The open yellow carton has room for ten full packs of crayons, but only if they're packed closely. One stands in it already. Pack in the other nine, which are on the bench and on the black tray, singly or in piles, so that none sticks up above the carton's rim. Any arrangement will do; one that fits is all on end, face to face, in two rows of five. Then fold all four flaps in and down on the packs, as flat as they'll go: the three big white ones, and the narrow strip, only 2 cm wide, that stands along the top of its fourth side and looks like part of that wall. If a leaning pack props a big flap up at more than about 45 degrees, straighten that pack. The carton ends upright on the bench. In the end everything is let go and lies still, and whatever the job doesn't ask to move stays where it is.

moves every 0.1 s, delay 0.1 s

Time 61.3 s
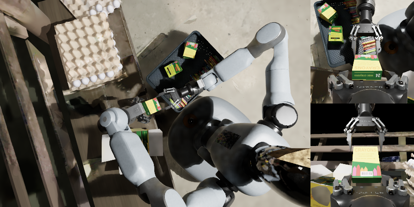C587 R504773263409495458458500591067e633723335 L494758258536592517542501409086e510651175

hold
L500500500500500500464
L500500500500500500465
L500500500500500500473
L500500500500500500485
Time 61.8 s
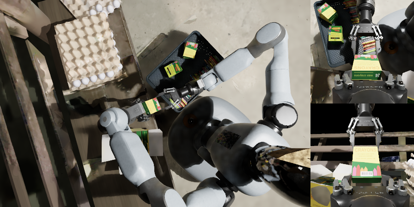C587 R504773263409495458458500591067e633723335 L494758258536592517542501409067e510651175

L500500500500500500485
L500500500500500500485
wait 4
R500500500500500500520
R500500500500500500520
R500500500501500500516
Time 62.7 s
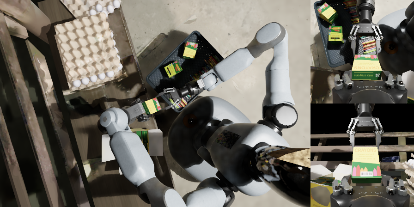C587 R503772263409495458458500591074e633723335 L494759258536592517542501409067e510651175

R501501500501500500505
hold
hold
hold
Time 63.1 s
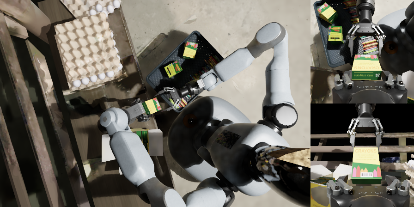C587 R503772263409495458458499591084e633723335 L494759258536592517542500409067e510651175

R505502502 L499496500
R510502504 L498492499
R522499512500501498500 L493488490502501505490
R531496517500502497500 L489485482503502510490
R539491526500506494500 L486489468504504516490
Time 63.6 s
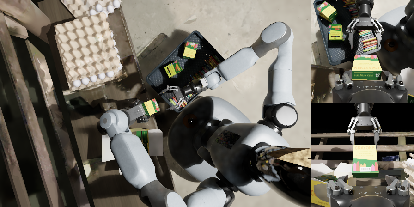C587 R509773266409497459459499591084e641721334 L492756256532593518541503409067e513649172

R544488529500508491500 L484495459505505520490
R547482531500509491500 L485499452504505521490
R547480531500509492500 L486502450504505522490
R547479533500509492500 L486506450503506523490
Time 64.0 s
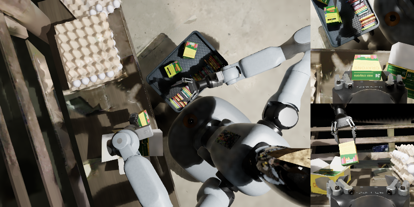C587 R528770277406510468468504595084e672716324 L483754240504597522531520407067e525642155

R547479534501510491500 L487508450502506523490
R546478536501511492500 L489510455501505521490
R546477535501511493500 L490511458500504518490e524507459
R546480536502511492500 L494510469500503513490e515507470
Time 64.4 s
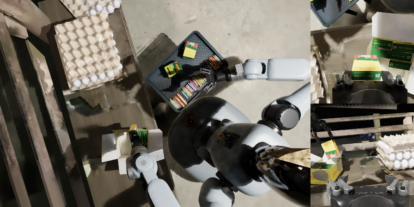C587 R548764290405524480481507598084e704721294 L475757221473593525514529405067e538640137

R547483536502511492500 L498507481501502508490
R548485536502510492500 L500503491500501504490
R549487536502510491500 L501501497
R549488537503511490500
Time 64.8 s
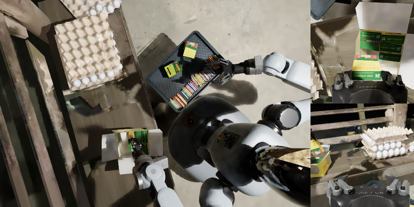C587 R567759303407536493495508600084e716724266 L474760213465590525509530405067e542642130

R549489538503512490500
R550489537502512491500
R551490537502511491500
R549491536502511491500
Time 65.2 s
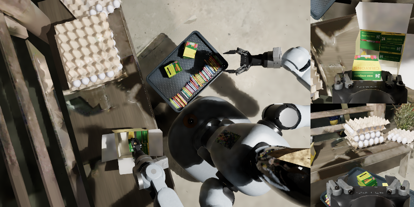C587 R587755316413549507511505599084e718721249 L474760213464590525509530405067e542642130

R547492535502511491500e500478480
R535494526502508494500e500478486
R525497517501505495500
R512498508500502498500
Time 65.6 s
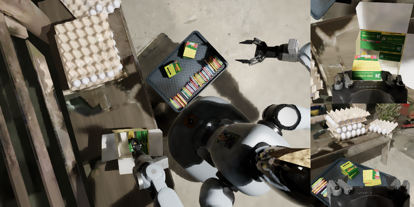C587 R603752328420557519524501597084e718715242 L474760214464590526509530405067e542642130

R505499504
hold
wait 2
L500505500
L501510500501500499490
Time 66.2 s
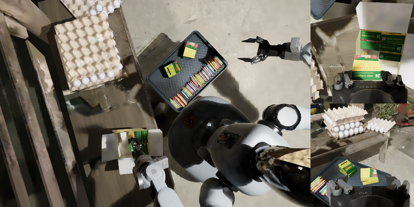C587 R605751329421558520525501597084e718714242 L474760214464590526509531405067e542642130

L502515500
L501518499
L501519499
L502519498
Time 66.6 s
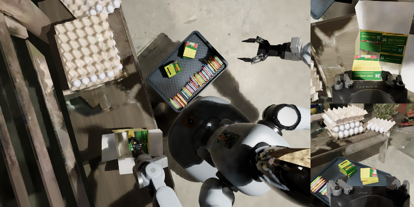C587 R605751329421558520525501597084e718714242 L474764214464589527509532406067e539643131

L505512497498500499490
L508504495
L507499495497500500490
L507499494
